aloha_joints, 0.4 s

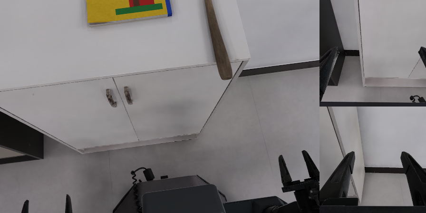R joints 12 15 -4 -14 -8 -1, 158 -332 -201, 100 6 -5, 6 -100 -3, 61. L joints -3 -1 -2 3 2 0, 128 334 -257, 99 0 -15, 1 -100 5, 106. Camera 105 30 544, 30 -4 -95, -13 -99 0
[-0.046, -0.026, -0.027, 0.049, 0.041, -0.006, 1.00, 0.203, 0.265, -0.067, -0.253, -0.147, -0.012, 0.58]

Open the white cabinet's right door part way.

[-0.046, -0.026, -0.027, 0.049, 0.041, -0.006, 1.00, 0.631, 0.705, -0.240, -0.499, -0.488, -0.034, 0.31]
